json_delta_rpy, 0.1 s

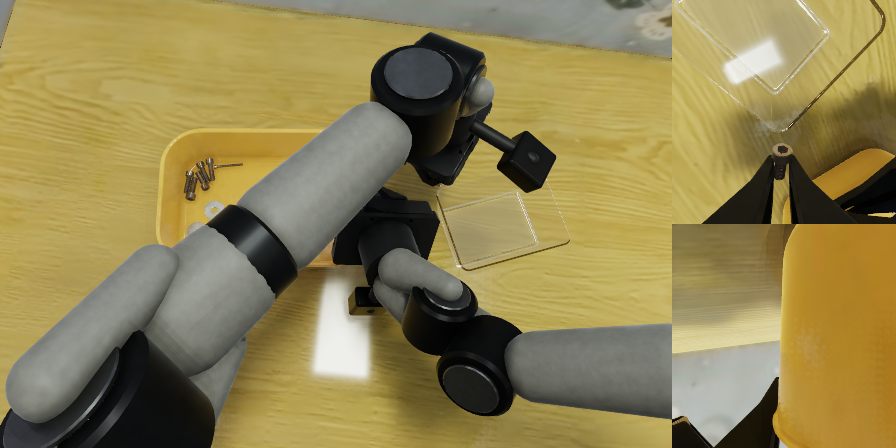R 480 -17 65, 82 6 -57, 3 99 13, 3. L 492 -86 83, -18 -9 -98, -82 56 10, 10. Camera 269 68 656, 28 -7 -96, -5 -100 6

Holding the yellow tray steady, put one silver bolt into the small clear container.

{"right": {"grip": 0.00}, "left": {"position": {"x": -12.6, "y": -18.8, "z": -0.6}, "rotation": {"roll": 0.2, "pitch": 0.6, "yaw": -4.9}, "grip": 0.00}}
